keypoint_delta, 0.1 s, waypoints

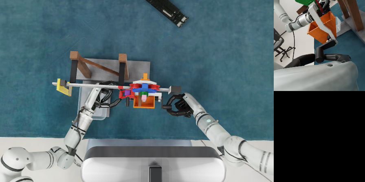R 114 1000 126, -96 26 -8, 8 55 83, 15, tips 2 106 105, -9 119 135, -14 82 80, -29 82 69, -48 84 66. L -60 962 170, 96 -27 -1, 2 5 100, 26, tips -5 97 111, 14 118 137, 14 82 75, 29 81 63, 47 85 58. Camera 1135, 0 98 19, 100 0 0

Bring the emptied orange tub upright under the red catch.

R500500500501509513499493488t500500500i500500500m500500500 L492481502507530482507532513t500500500i500501500
